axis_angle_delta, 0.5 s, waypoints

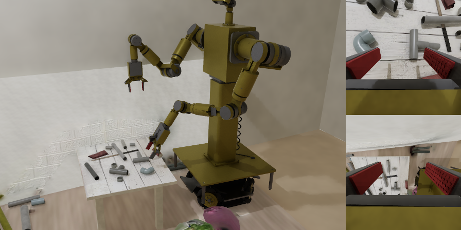R 454 -394 343, -3 -1 -100, -100 -1 3, 83. L 491 14 72, 47 -17 -87, -5 -98 17, 83. Camera 942 1679 945, -32 -88 -34, -94 34 0

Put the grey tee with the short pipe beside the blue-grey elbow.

right rotation: 0.06 -1.00 -0.02 0.1
left position: -1.2 -2.3 -0.4; rotation: -0.70 -0.23 -0.68 2.2
